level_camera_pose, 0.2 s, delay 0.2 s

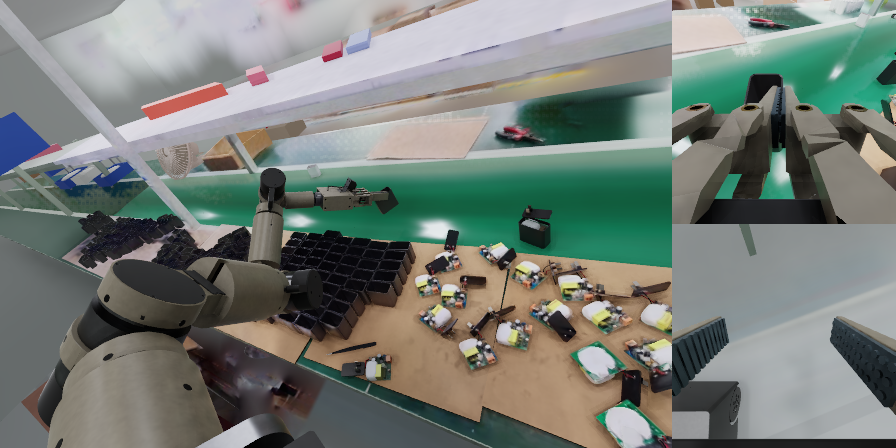R 430 822 -262, 35 90 24, 63 -4 -77, 76. L -76 513 756, 83 49 27, 36 -11 -93, 1. Base. Head 55 50. Camera 619, -24 57 78, 92 39 0
R607705184535590524563496423076 L481628439583549527536489407001 B500500500 E500500

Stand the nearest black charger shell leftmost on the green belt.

L482637455572557540549499413000
